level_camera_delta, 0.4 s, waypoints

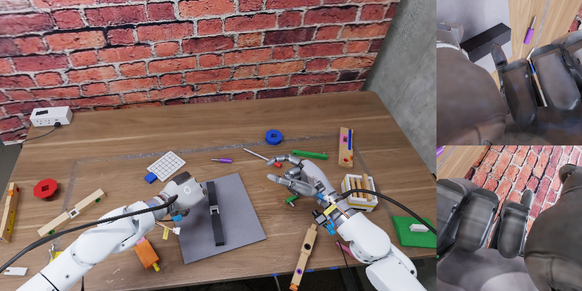R 138 649 463, -99 8 10, -11 -25 -96, 38, tips -60 -142 231, -57 -188 232, -26 -147 132, -5 -150 127, 11 -158 120. L -79 793 455, -18 86 48, 59 -30 75, 38, tips -75 145 218, -74 191 218, -34 149 119, -14 153 120, 4 157 115. Camera 873, 0 76 65, 100 0 0

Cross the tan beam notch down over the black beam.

R500500500500500500502t500500500i500501500 L421501498491456473503t500500500i500500500
